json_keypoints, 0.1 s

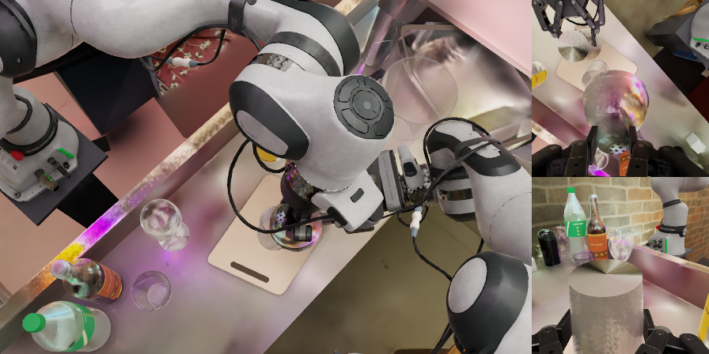R 273 -158 165, -71 66 -27, 69 72 -4, 72. L 159 -149 407, -16 9 -98, -76 -65 6, 36. Camera -26 -257 1213, 25 21 -95, 64 -77 0
{"right": {"points": [357.7, -237.1, 197.3, 241.3, -191.7, 167.1, 304.6, -124.9, 163.7]}, "left": {"points": [178.1, -160.3, 525.0, 137.8, -167.1, 408.8, 180.4, -130.7, 405.4]}}

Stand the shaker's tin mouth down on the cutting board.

{"right": {"points": [358.9, -224.3, 194.4, 259.0, -162.2, 159.6, 295.1, -125.4, 159.5]}, "left": {"points": [178.0, -160.3, 525.1, 151.4, -155.5, 407.7, 166.8, -142.3, 406.5]}}
